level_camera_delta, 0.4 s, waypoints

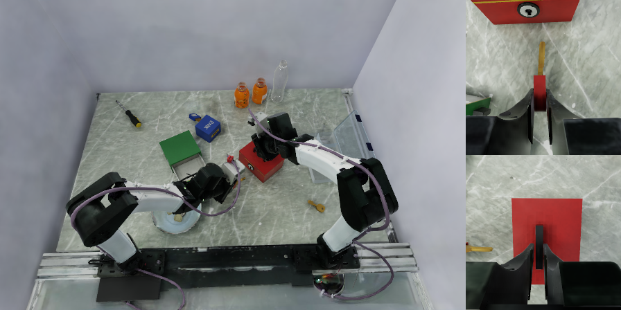R 103 854 532, -43 74 51, 75 -2 66, 10. L -9 901 416, 59 60 54, 66 2 -75, 14. Camera 952, 0 85 52, 100 0 0

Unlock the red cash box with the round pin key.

R502505496497501499490 L501504511502499499486
